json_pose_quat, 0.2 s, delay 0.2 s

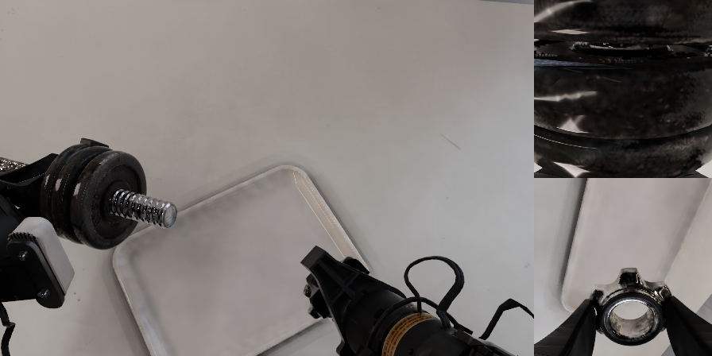R 266 -66 108, 51 38 -77, 39 70 60, 46. L 343 219 150, 90 -32 -29, -35 -15 -92, 23. Camera 92 -18 647, 48 5 -88, 11 -99 0
{"right": {"position": [0.266, -0.066, 0.108], "rotation": [0.201, 0.276, 0.899, 0.275], "gripper": 0.046}, "left": {"position": [0.343, 0.219, 0.150], "rotation": [0.276, -0.545, 0.589, -0.528], "gripper": 0.023}}

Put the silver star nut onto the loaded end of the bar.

{"right": {"position": [0.275, -0.037, 0.142], "rotation": [0.270, 0.114, 0.892, 0.345], "gripper": 0.034}, "left": {"position": [0.346, 0.214, 0.171], "rotation": [0.282, -0.526, 0.569, -0.565], "gripper": 0.000}}
